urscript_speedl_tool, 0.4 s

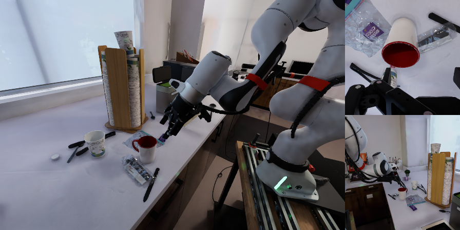R -13 329 470, -49 87 -2, 18 8 -98, 88. Camera 520, 4 47 88, 100 -8 0

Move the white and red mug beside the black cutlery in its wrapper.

speedl(in_tool([-0.001, 0.001, 0.001, 0.00, 0.00, 0.00]), a=5)
rq_move(0)
